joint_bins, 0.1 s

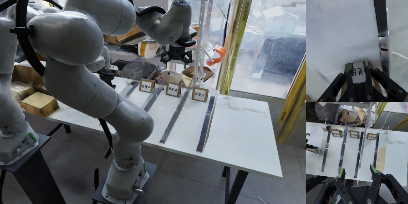R joints -28 -39 9 -150 24 129 -43, 420 -400 343, 38 9 -92, 21 -98 -1, 88. L joints -43 26 18 -124 -15 149 -1, 513 78 29, 0 0 -100, -21 -98 0, 40. Camera -494 -577 775, 78 25 -57, 31 -95 0

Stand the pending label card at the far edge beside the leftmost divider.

128 128 128 128 128 128 128 255 128 128 128 128 128 128 128 118
